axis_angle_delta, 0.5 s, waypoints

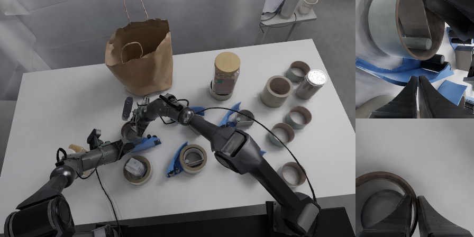R 403 194 56, 16 64 -76, 97 -25 0, 6. L 296 206 70, 40 -64 -66, 18 -65 74, 0. Camera 15 14 871, 42 1 -91, -11 -99 -6

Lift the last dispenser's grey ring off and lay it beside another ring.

right position: -1.3 0.6 -0.7; rotation: -0.39 0.79 0.47 0.7; gripper: 0.0
left position: -0.6 0.5 -1.2; rotation: 0.77 0.63 0.03 2.6
